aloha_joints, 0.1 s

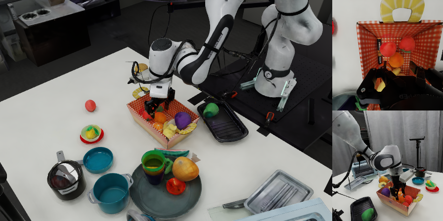R joints -5 27 -13 -122 2 148 -107, 539 -197 71, -4 -10 -99, -100 1 4, 73. Camera 1099 473 878, -49 -55 -67, -75 66 1
[-0.086, 0.464, -0.231, -2.123, 0.030, 2.578, -1.870, 0.83]

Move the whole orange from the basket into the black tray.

[-0.109, 0.528, -0.208, -2.113, 0.051, 2.636, -1.885, 0.83]
